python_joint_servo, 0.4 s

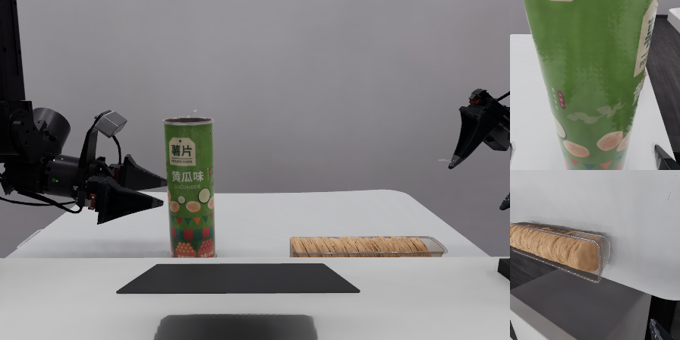R joints -30 88 45 -64 -33 -37, 187 -308 129, 1 60 -80, 0 -80 -60, 87. L joints -3 113 23 40 76 54, 241 120 100, 9 -98 -20, -100 -8 -2, 87. Camera -319 -10 267, 97 -1 -23, -1 -100 0
right.servo_j([-0.527, 1.534, 0.777, -1.121, -0.577, -0.652])
right.gripper.move(0.087)
left.servo_j([-0.050, 1.975, 0.401, 0.696, 1.320, 0.935])
left.gripper.move(0.087)

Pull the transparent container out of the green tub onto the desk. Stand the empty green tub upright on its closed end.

right.gripper.move(0.088)
left.servo_j([0.066, 1.635, 0.405, 0.134, 1.281, 1.151])
left.gripper.move(0.088)
